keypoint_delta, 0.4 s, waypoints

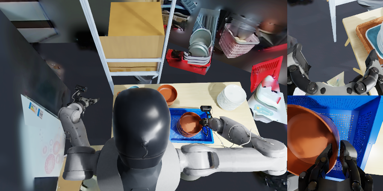R 452 1120 342, -12 92 37, 99 11 5, 16. L -362 993 489, 20 58 79, 97 1 -25, 121. Camera 1246, 1 89 45, 100 -2 0

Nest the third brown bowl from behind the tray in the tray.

R487440521480499498520503500
